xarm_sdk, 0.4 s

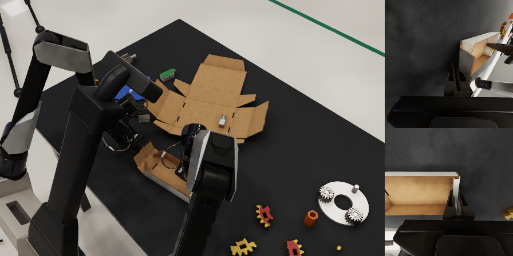R 304 -114 18, 14 -1 -99, 19 -98 3, 9. L 263 84 13, 22 -64 -73, 7 -74 67, 0. Camera -106 -516 964, 45 47 -76, 72 -69 0
right.set_servo_cartesian([304.2, -113.8, 18.3, 178.1, -8.0, 11.2])
right.set_gripper_position(75)
left.set_servo_cartesian([263.2, 83.5, 13.5, 137.7, -6.8, 11.3])
left.set_gripper_position(0)

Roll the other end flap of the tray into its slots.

right.set_servo_cartesian([304.4, -114.3, 18.3, 178.0, -8.1, 11.2])
right.set_gripper_position(0)
left.set_servo_cartesian([266.9, 63.9, 28.9, 153.1, -7.5, 11.0])
